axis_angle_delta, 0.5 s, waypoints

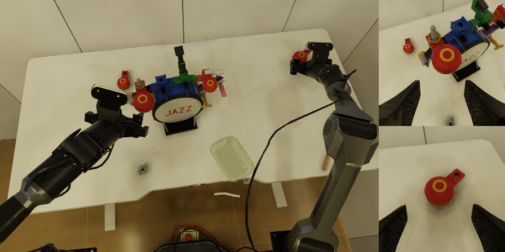R 598 -474 54, 75 -7 -65, -9 -100 0, 86. L 326 116 255, 68 -23 -70, -34 -94 -2, 57. Camera -7 -15 868, 43 -3 -90, -7 -100 -1

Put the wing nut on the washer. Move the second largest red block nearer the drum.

right position: 0.0 0.0 0.0; gripper: 8.6
left position: -6.0 0.5 -16.3; rotation: -0.05 -0.03 -1.00 19.0; gripper: 5.8
